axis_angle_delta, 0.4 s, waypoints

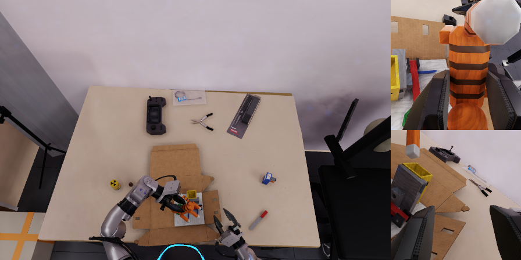R 243 -127 113, 82 57 1, 49 -72 50, 45. L 259 20 140, -34 -82 -46, -90 13 42, 30. Camera 67 -23 1098, 48 1 -87, 5 -100 2

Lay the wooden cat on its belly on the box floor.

right position: 5.4 -8.1 -2.2; rotation: 0.36 0.48 -0.80 28.6; gripper: 4.6
left position: -0.5 3.0 -1.7; rotation: 0.39 -0.64 -0.66 28.2; gripper: 1.8
